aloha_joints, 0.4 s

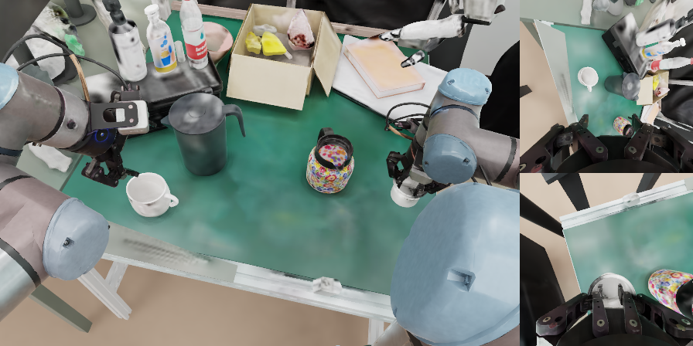R joints 67 -86 119 -123 -90 8, 473 -360 118, -1 0 -100, 50 87 -1, 34. L joints 61 -114 125 -134 -96 87, 435 188 318, 41 -34 -84, 78 -35 52, 87. Camera -3 -7 858, 58 -2 -82, -1 -100 1
[1.070, -1.981, 2.190, -2.336, -1.668, 1.518, 0.99, 1.173, -1.494, 2.079, -2.143, -1.570, 0.139, 0.39]

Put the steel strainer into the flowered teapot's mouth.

[1.070, -1.981, 2.190, -2.336, -1.668, 1.518, 1.00, 1.266, -1.526, 1.902, -1.937, -1.564, 0.233, 0.60]
